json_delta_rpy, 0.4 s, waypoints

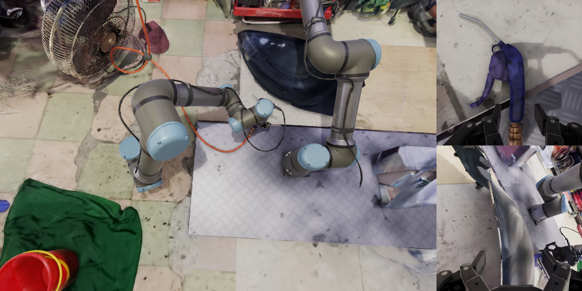R 591 -442 239, -80 -10 -60, -58 43 70, 88. L 219 -190 42, 18 -10 -98, -44 -90 1, 54. Camera -200 5 1067, 26 2 -96, 5 -100 0

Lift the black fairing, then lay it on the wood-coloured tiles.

{"right": {"position": {"x": -6.5, "y": 4.0, "z": -5.8}, "rotation": {"roll": 1.4, "pitch": 2.4, "yaw": -0.8}}, "left": {"position": {"x": 0.5, "y": 0.5, "z": -9.8}, "rotation": {"roll": 0.0, "pitch": 0.1, "yaw": -0.1}, "grip": 0.61}}
